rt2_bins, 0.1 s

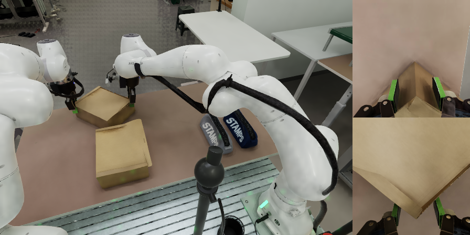R 634 71 67, -1 16 -99, 100 -2 -1, 50. L 679 346 61, 0 2 -100, 100 -3 0, 51. Camera -216 87 741, 69 -21 -69, -29 -96 0

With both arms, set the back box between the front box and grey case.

0 128 128 129 128 128 128 101 128 128 129 128 128 128 101
